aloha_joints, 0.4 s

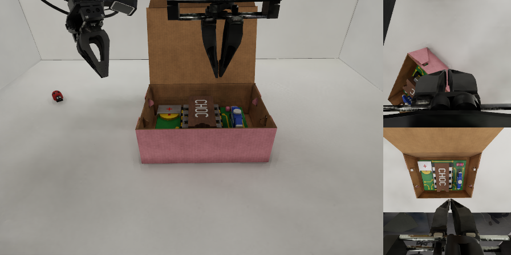R joints 45 7 20 0 65 45, 246 -39 177, -2 -1 -100, 1 -100 1, 0. L joints -8 19 14 -19 79 52, 321 183 143, -38 -27 -89, 71 53 -46, 0. Camera -110 -3 320, 80 2 -60, 2 -100 -1
[-0.140, 0.331, 0.245, -0.338, 1.371, 0.916, 0.00, 0.785, 0.119, 0.344, -0.005, 1.131, 0.791, 0.00]

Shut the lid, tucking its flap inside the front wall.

[-0.142, 0.334, 0.239, -0.341, 1.366, 0.920, 0.00, 0.767, 0.109, 0.214, -0.069, 1.167, 0.412, 0.22]
